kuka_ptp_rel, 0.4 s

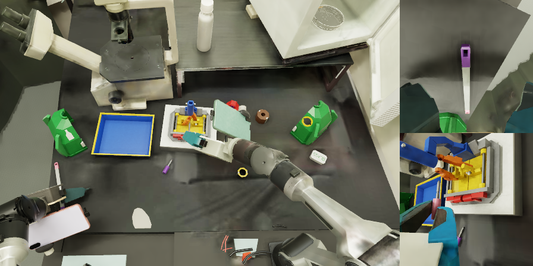R joints 26 76 -43 44 16 145, 349 -41 122, 60 46 -66, -13 -75 -65, 9. L joints 24 63 -35 0 46 -34, 238 361 12, 33 8 -94, -21 98 1, 9. Camera -2 10 846, 45 -10 -89, -12 -99 5

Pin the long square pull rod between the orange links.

R: GRIP(2.6)
L: PTP_REL {A1 1.80, A2 -1.56, A3 -7.54, A4 5.58, A5 5.24, A6 10.68}
L: GRIP(1.8)
